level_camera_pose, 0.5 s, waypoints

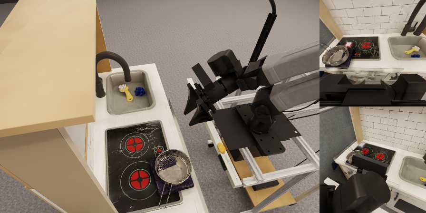R 101 518 407, -81 54 -23, -25 5 97, 49. Camera 612, 0 75 66, 100 0 0
R525630352419554477475505597049

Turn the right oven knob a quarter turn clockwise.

R526610330434573484479503598071
